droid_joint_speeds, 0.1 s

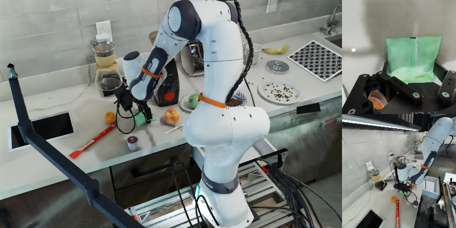R joints -15 29 23 -128 -38 150 127, 525 79 1, 3 -13 -99, 100 4 2, 88. Camera -576 432 966, 71 -31 -64, -41 -91 0

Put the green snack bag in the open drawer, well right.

[0.04, -0.01, -0.02, 0.01, 0.01, -0.03, 0.00, 0.00]
